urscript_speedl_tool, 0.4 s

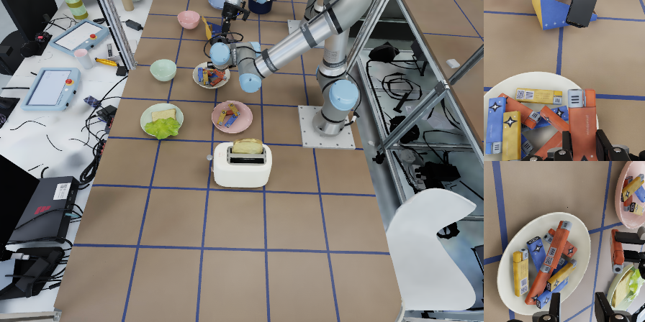R -57 828 1143, -27 74 -61, 4 -63 -78, 33. L -51 871 1016, 0 76 65, 100 -5 6, 25. Camera 999, 5 87 49, 100 -5 0

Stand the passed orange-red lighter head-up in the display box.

speedl(in_tool([0.007, 0.022, 0.009, -0.07, 0.00, 0.06]), a=5) # right
rq_move(157) # right
speedl(in_tool([0.021, -0.002, 0.014, 0.00, 0.05, 0.06]), a=5) # left
rq_move(255) # left
